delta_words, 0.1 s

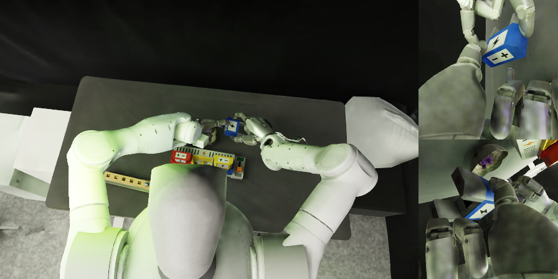R 122 1098 457, -61 76 23, -20 13 -97, 66, tips -59 -52 202, -59 -134 201, -29 -73 101, -9 -77 96, 10 -85 87. L 72 1081 462, 95 30 3, -30 93 21, 52, tips -51 66 198, -50 128 198, -23 80 98, -2 81 92, 15 86 84. Camera 1199, 1 94 35, 100 -1 0

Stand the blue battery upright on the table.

R right 0 tipaway 0 close 43i500500500 L right 19 down 7 tipaway 0 close 1t500500500i500500500
